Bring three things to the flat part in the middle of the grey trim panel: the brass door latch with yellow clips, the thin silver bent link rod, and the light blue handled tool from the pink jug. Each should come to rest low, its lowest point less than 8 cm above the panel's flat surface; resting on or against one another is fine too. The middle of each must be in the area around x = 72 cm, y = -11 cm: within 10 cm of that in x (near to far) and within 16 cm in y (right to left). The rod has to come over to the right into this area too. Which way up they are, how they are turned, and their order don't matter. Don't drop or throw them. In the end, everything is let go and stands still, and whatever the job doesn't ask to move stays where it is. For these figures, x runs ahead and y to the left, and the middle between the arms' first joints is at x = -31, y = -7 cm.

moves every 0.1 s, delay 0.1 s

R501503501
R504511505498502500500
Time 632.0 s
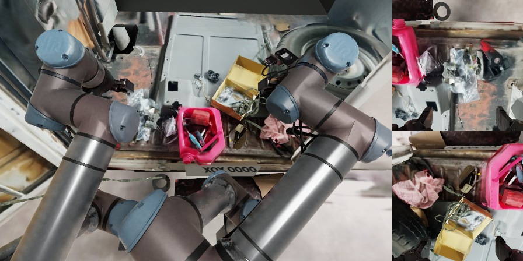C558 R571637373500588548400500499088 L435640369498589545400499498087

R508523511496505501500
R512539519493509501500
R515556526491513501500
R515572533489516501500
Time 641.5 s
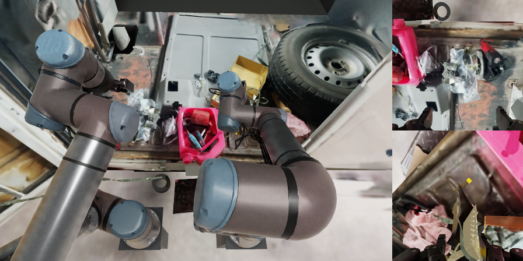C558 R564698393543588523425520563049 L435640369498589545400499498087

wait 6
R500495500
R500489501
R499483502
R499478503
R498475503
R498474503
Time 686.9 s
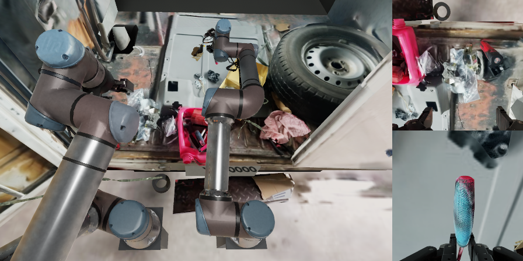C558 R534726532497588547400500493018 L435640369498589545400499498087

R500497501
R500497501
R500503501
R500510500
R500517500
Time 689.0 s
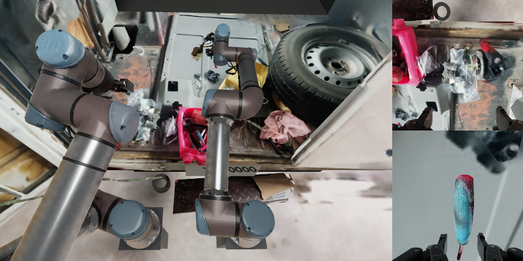C558 R534732533497589546400500493044 L435640369498589545400499498087

R500471500
R500473500
R500479500
R500484501
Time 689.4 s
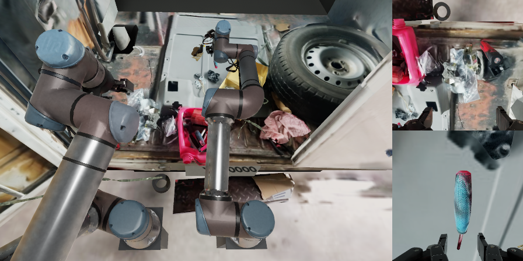C558 R534726533497588547400500493044 L435640369498589545400499498087

R500489501
R500492501
R500494501
R500496500
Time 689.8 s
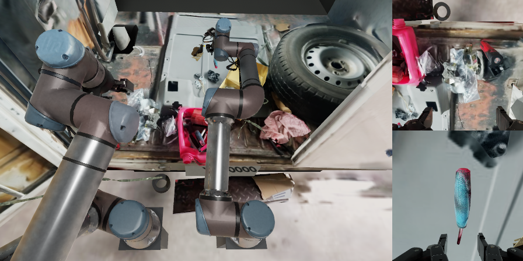C558 R534724533497588547400500493044 L435640369498589545400499498087

R500496500
R500497500
hold
hold
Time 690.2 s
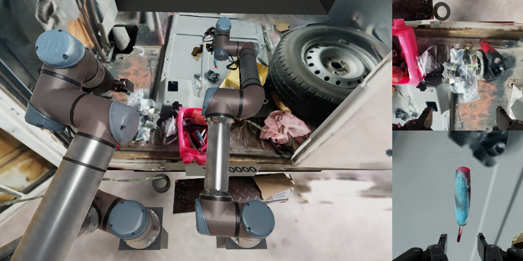C558 R534723533497588547400500493044 L435640369498589545400499498087

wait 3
R506489498
R523458493501501500500
R545417482503502501500
R566379468504503501500
R557395470504502501500
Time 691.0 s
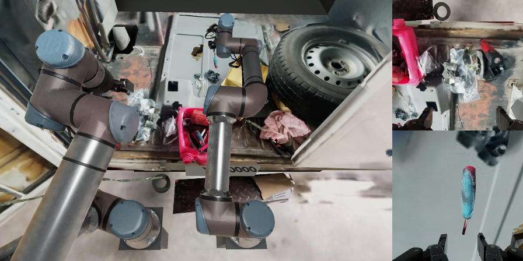C558 R540711530497587548400500495044 L435640369498589545400499498087

R563384459504502500500
R545417467503502500500
R545415461503502500500
R537429464503502500500
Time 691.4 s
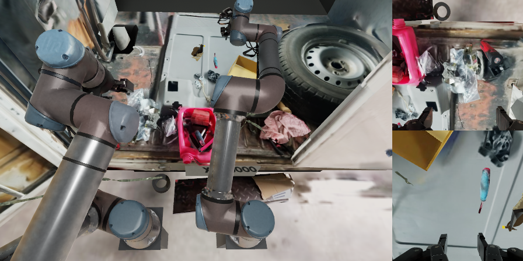C558 R554686522498586551400500496044 L435640369498589545400499498087

R527448472
R518467481
R510482489
R505492495
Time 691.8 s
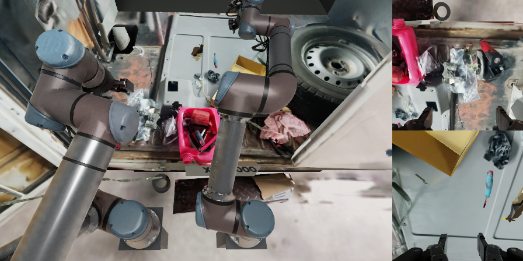C558 R560674515499585553400500498044 L435640369498589545400499498087

R502496498
R501498499
hold
hold
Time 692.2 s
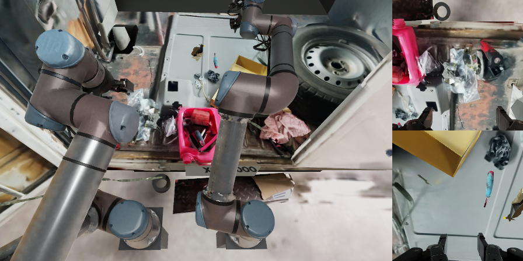C558 R560673515499585553400500498044 L435640369498589545400499498087

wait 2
L500500503
L502499511
L504498525499499500500
L507497542498498500500
L509498560497496500500
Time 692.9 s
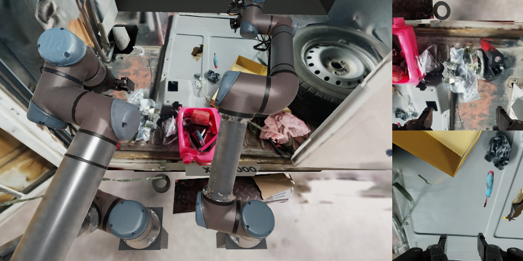C558 R560673515499585553400500498044 L436640372498590545400499498087

L511502579497495499500
L512509596496494499500
L512519612496494499500
L511531625495494499500
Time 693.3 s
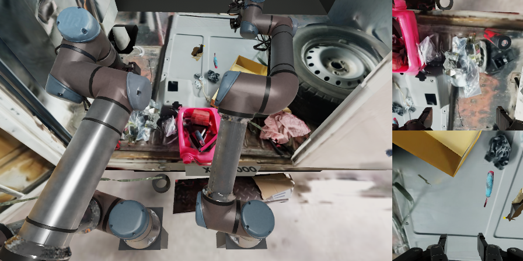C558 R560673515499585553400500498044 L439641391497591542400499494087

L508528599496495499500
L506540606496494499500
L504554612496494499500
L502546590497495499500
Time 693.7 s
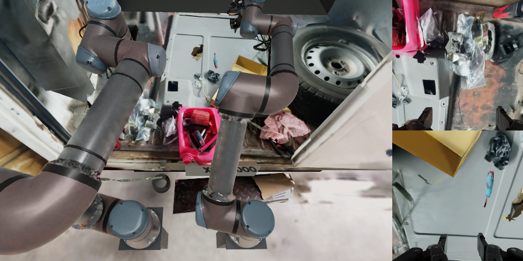C558 R560673515499585553400500498044 L441649418495592538401500489087

L500562600496495499500
L496578606496494499500
L496565585497495499500
L493581591496494499500
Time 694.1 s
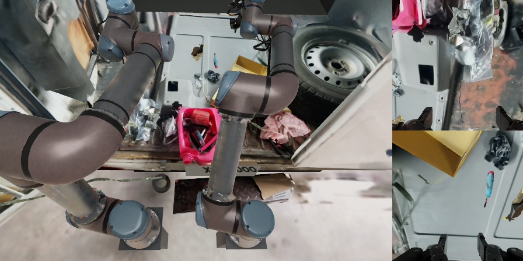C558 R560673515499585553400500498044 L441664442494594535401500485087

L490595592496494499500
L491578572497495499500
L488592574497495499500
L486600570496495499500
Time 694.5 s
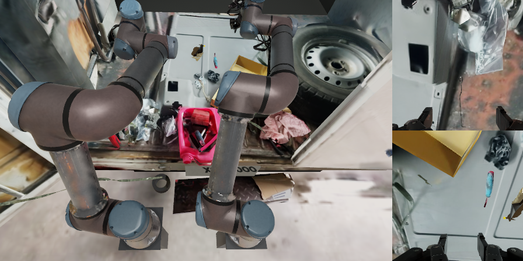C558 R560673515499585553400500498044 L440683462494595531402500480087

L484609569496495499500
L487588552497496499500
L486587546497496499500
L487580538498496500500
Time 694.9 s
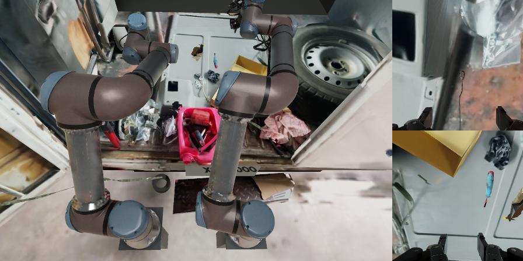C558 R560673515499585553400500498044 L436707477493596528403500477087

L488572532498497500500
L490558525
L492540516
L495524510
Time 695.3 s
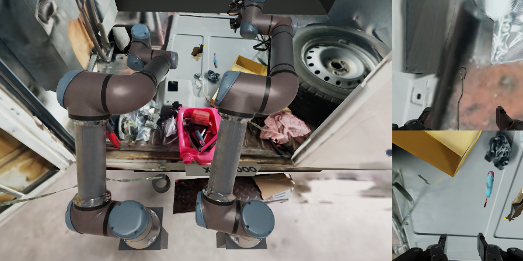C558 R560673515499585553400500498044 L434723484493596527403500475087

L497513505
L498506503
L499503502
L499501501
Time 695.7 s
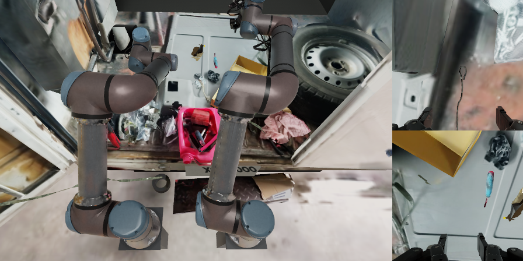C558 R560673515499585553400500498044 L434726485492596526403499474087

hold
hold
hold
L499506501500500500460
L499511503500500500460
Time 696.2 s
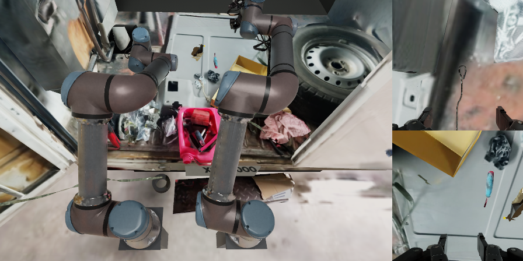C558 R560673515499585553400500498044 L433726485492596526403499474087

L499517504500500500460
L499521505
L499523505500501500460
L499523505500501500474
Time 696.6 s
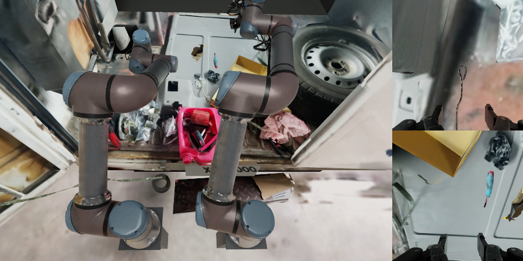C558 R560673515499585553400500498044 L433730486492596526403499474048

L499524505500502500488
L499520504500501499489
L499521505
L499521505
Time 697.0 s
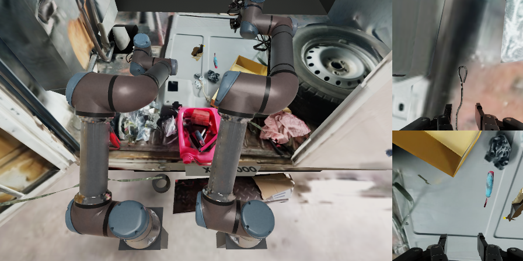C558 R560673515499585553400500498044 L432735487493596527403499475035

L500518505
L500517504
L500516504
L500513502
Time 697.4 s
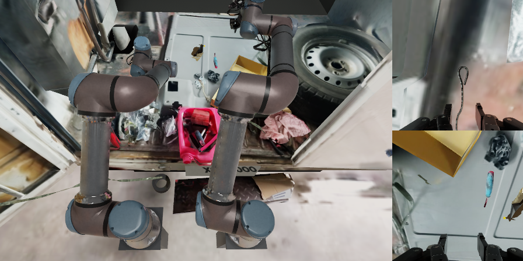C558 R560673515499585553400500498044 L432740488493596527403500475036

L500510501
L501506501500500500464
L501504500499500500464
L501504499499500500464
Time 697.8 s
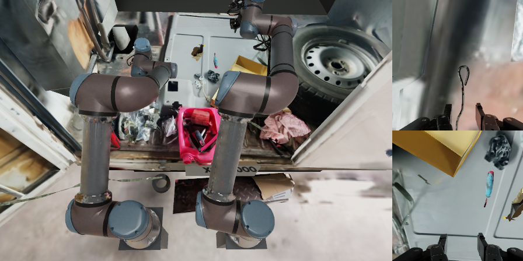C558 R560673515499585553400500498044 L432741489493596527403500475036

L501504498
L502505497499501500475
L502505497499501500482
L502505497499501500482
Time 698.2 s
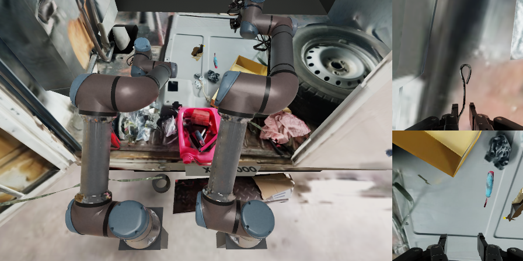C558 R560673515499585553400500498044 L432741490493596527403500475017

L502505497499500500482
L502505497
L500500500500500500490
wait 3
L500494500501500500490
L500488500502500501490
L500482500504500501490
L500476500505500501490
